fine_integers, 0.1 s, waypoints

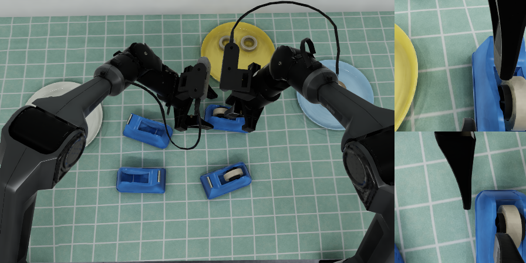R 350 -105 74, 8 45 -89, 99 -16 0, 23. L 357 -58 45, -12 -72 -68, -99 16 0, 69. Camera -1 0 858, 35 -3 -93, -3 -100 3
35048,-10468,7426,-21205,-18090,-5204,2293,35669,-5768,4539,15682,-18538,6866,6915

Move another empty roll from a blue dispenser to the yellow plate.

35025,-10022,6716,-21411,-18055,-5185,2184,35944,-6267,3450,15950,-18489,6893,7014
